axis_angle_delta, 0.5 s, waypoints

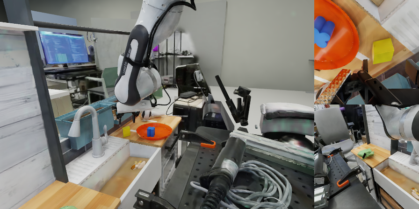R 687 -308 195, 29 -28 -91, 69 72 -1, 63. Camera 213 352 518, 41 -87 -29, -90 -43 0

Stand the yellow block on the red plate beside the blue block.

position: 1.7 -1.7 -5.5; rotation: 0.15 -0.01 -0.99 2.1; gripper: 6.2
